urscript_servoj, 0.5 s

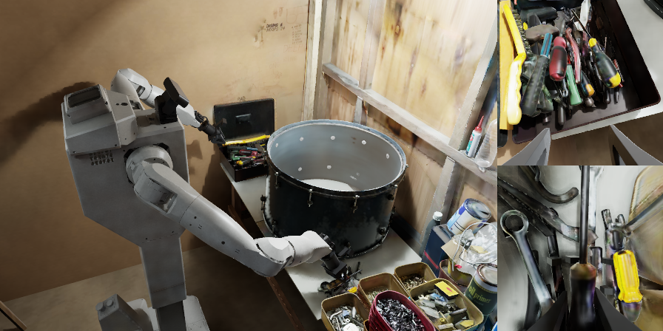R joints -57 -44 91 68 -92 -37 -37, 688 -365 55, 40 -28 -87, 10 -93 35, 22. L joints -6 95 -34 -91 78 6 6, 512 641 222, 68 -5 -73, -23 -96 -14, 49. Torso joints -205. Base. Camera -148 -1382 1500, 31 77 -56, 93 -37 0
servoj([-0.9902, -0.7744, 1.5798, 1.1903, -1.5985, -0.6524, -0.6425]) # right
rq_move(193) # right
servoj([-0.1079, 1.6603, -0.5853, -1.5950, 1.3699, 0.0984, 0.1086]) # left
rq_move(118) # left
set_torso([-0.205])
set_base([0.000, 0.000, 0.0000])

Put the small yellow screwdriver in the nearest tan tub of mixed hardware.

servoj([-0.9828, -0.7618, 1.5839, 1.1724, -1.5912, -0.6395, -0.6348]) # right
rq_move(142) # right
servoj([-0.1657, 1.7509, -0.5833, -1.6432, 1.4294, 0.0374, 0.0900]) # left
rq_move(115) # left
set_base([0.000, 0.000, 0.0001])
